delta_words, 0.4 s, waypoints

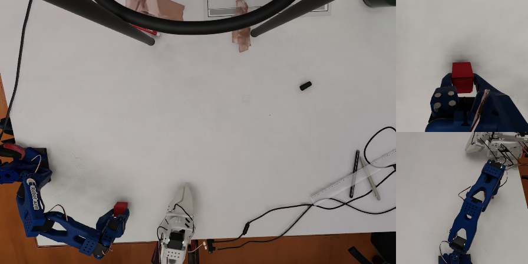R -221 722 -424, -5 100 3, -100 -5 7, 29. Camera 758, 0 97 -26, 100 0 0

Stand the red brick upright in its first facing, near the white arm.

R down 2 away 2 tipaway 0 close 29
